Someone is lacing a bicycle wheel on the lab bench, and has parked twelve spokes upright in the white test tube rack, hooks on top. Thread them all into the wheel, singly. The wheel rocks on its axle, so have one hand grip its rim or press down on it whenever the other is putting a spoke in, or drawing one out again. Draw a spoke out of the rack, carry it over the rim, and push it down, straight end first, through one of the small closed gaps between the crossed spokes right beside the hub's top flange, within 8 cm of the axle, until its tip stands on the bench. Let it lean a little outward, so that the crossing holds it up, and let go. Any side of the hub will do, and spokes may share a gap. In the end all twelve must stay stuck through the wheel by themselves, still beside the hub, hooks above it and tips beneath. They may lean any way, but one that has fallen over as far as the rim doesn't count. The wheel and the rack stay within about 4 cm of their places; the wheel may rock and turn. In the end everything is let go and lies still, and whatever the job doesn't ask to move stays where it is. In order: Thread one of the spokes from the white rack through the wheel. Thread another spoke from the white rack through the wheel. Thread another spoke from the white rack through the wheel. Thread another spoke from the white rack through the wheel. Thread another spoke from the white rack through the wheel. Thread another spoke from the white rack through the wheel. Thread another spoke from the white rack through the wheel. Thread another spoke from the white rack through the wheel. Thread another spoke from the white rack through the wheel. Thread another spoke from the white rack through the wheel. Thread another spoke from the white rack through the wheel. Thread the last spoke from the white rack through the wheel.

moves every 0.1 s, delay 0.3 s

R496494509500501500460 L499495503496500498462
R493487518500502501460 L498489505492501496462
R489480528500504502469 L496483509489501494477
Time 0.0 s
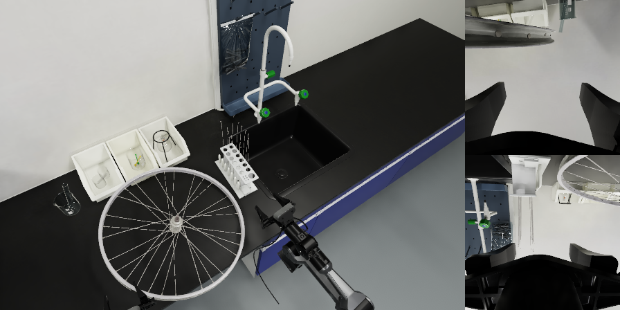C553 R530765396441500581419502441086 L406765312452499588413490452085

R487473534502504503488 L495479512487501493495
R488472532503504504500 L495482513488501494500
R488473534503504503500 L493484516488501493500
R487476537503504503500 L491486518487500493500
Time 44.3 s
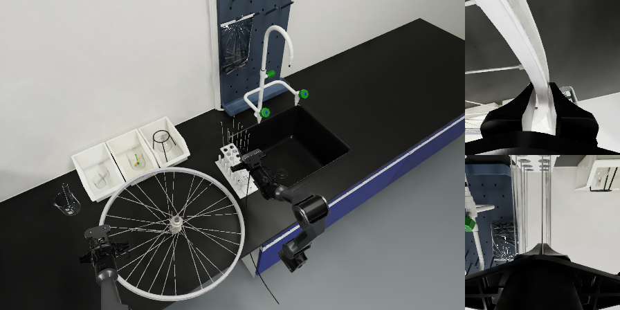C553 R505750451451498587413500451002 L378776350460579547412482456014

R497451494
R495464492499498500500
R484471481499494499500
R474471471499490500500
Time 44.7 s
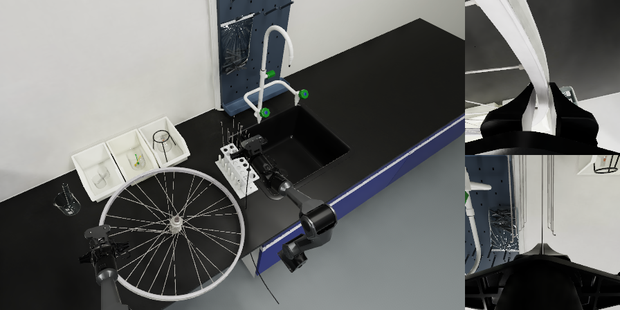C553 R505731452451498587413500451002 L378776350460579547412482456014

R470475465500488500500
R471481464500488500500
R474487468500489500500
R474492468501489500500
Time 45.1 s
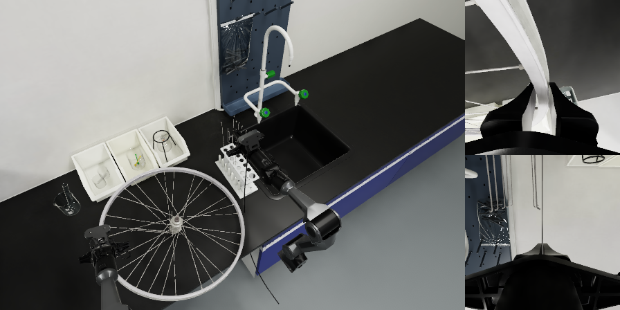C553 R497719444443499582418500443002 L378776350460579547412482456014

R474494467501489500500
R475495468501489500500
R474498467501489500500
R474501466501489500500
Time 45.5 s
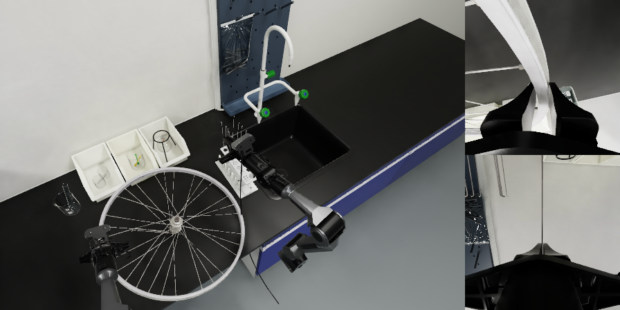C553 R489716435434498575425500434002 L378776350460579547412482456014

R475502468501489500500
R475502468501489500500
R474500466501489501500
R475500468502489501500
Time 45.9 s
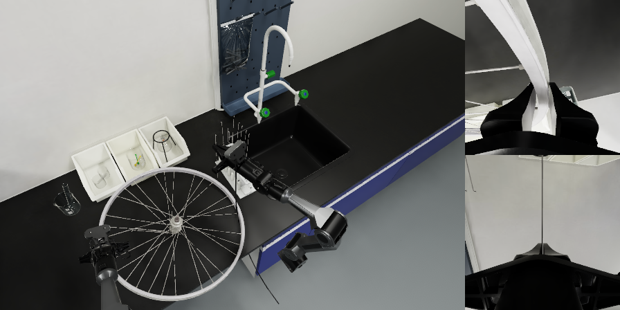C553 R480715423424497565435501424002 L378776350460579547412482456014

R475501468502489501500
R474501467501489500500
R474503469501489500500
R472504469501489499500
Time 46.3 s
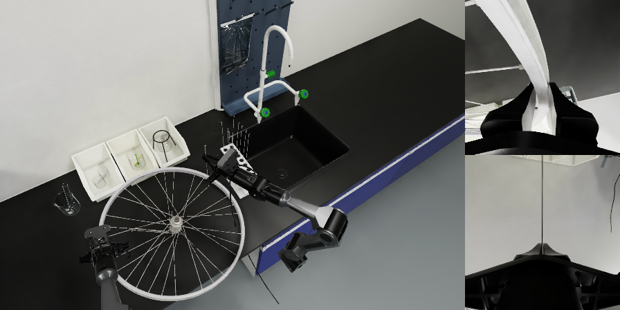C553 R472715411416495555445502416002 L378776350460579547412482456014

R470503468501489500500
R471501469502490500500
R472499469502490501500
R472498468502490501500
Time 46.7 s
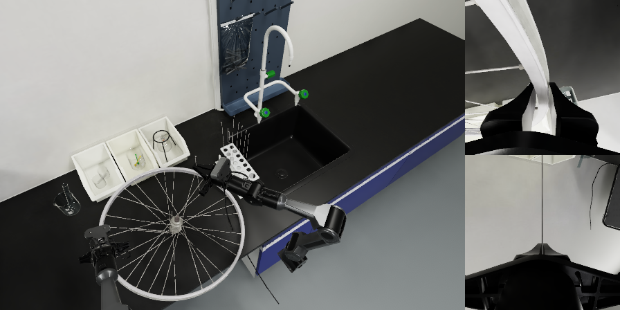C553 R464715400410494543457504410002 L378776350460579547412482456014

R473498469502491501500
R473498468502491500500
R474498470502491500500
R477497474501492501500
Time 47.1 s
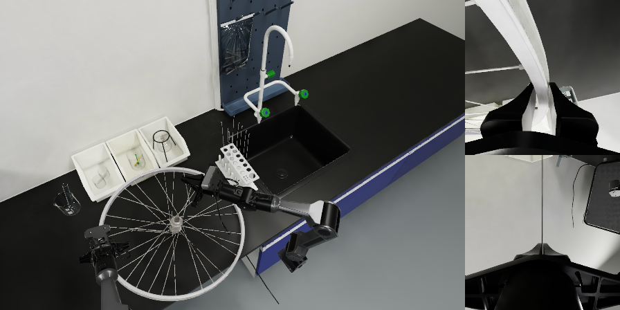C553 R455716388405494531468506405002 L378776350460579547412482456014

R482497480501494501500
R486497483501496501500
R488496486501496501500
R490496488501497501500
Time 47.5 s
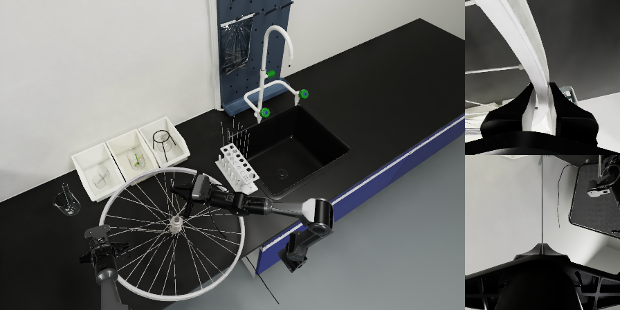C553 R446716378402494521479508403002 L378776350460579547412482456014

R491496490500498502500
R492495491500498502500
R493495493
R494495494500498502500
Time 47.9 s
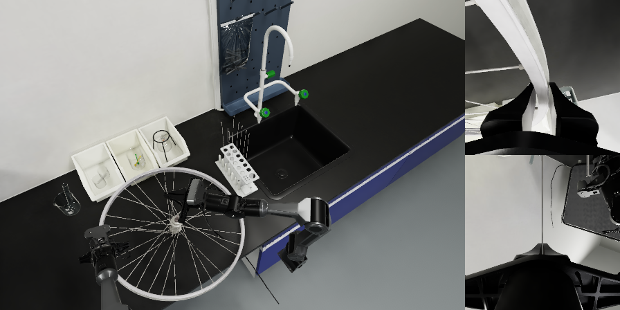C553 R443717374402494517482509402002 L378776350460579547412482456014

R495494494
R495494494500498501500
R497494496
R499495498
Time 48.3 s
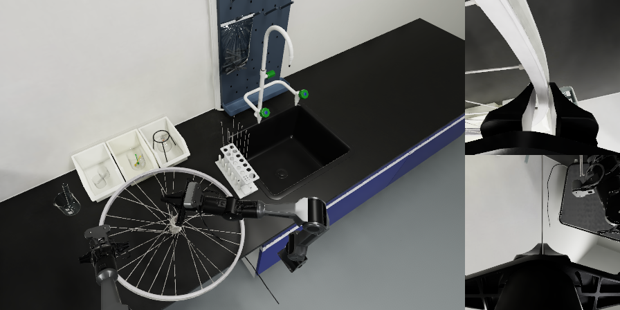C553 R440717371401494515485509402002 L378776350460579547412482456014

R499497499
R500497500
R500497500
R500497500
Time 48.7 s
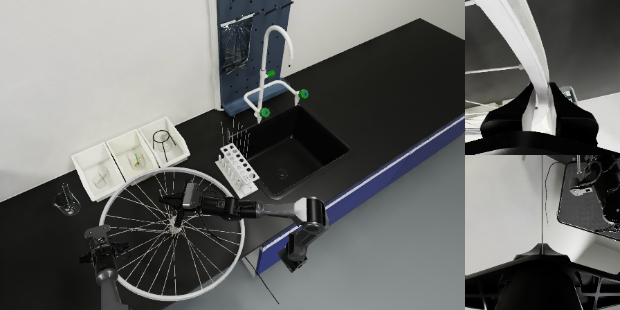C553 R440716370401493514486509401002 L378776350460579547412482456014

R500498500
hold
hold
hold
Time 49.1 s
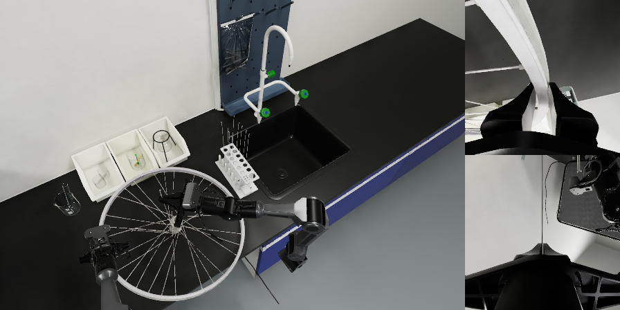C553 R440716370401493514486509401002 L378776350460579547412482456014

R497508500
R495517499
R492530498
R490540497500499500500
R494530498
R493529499500499500500
R491530499499499500500
